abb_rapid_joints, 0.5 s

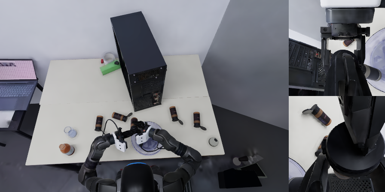R joints -46 -50 36 -30 1 19 33, 305 21 186, 47 82 -33, 57 0 82, 41. L joints -28 44 -4 -31 -6 0 -57, 264 23 219, 34 -91 -23, -57 0 -82, 0. Camera -9 -25 1117, 47 -2 -88, -6 -100 -1
T_ROB_R: MoveAbsJ [-46.2,-49.7,35.7,-29.9,1.0,19.4,32.7], vmax, fine, tool0;
T_ROB_R: g_MoveTo 40.7;
T_ROB_L: MoveAbsJ [-28.0,44.3,-3.7,-30.8,-6.2,0.1,-57.0], vmax, fine, tool0;
T_ROB_L: g_MoveTo 0.0;

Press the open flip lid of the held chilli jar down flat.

T_ROB_R: MoveAbsJ [-46.1,-49.8,35.6,-29.8,1.1,19.4,32.8], vmax, fine, tool0;
T_ROB_R: g_MoveTo 0.0;
T_ROB_L: MoveAbsJ [-26.5,45.1,-2.0,-30.0,-6.7,-1.9,-57.3], vmax, fine, tool0;
